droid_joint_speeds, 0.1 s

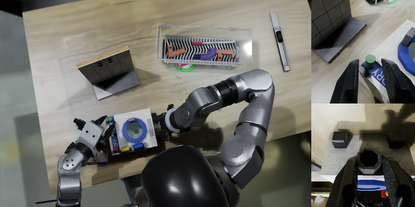R joints -61 -56 57 -43 -86 -64 23, 172 -22 48, 14 48 -86, -96 27 -1, 26. L joints -4 57 -3 -32 -37 34 -39, 245 91 77, 43 -76 -50, -87 -49 -1, 26. Camera 100 19 931, 15 -8 -99, -46 -89 0

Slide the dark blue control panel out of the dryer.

[-0.01, 0.00, 0.00, 0.00, 0.02, 0.00, 0.01, 1.00, -0.06, -0.05, -0.08, 0.02, 0.04, 0.01, 0.04, 0.70]
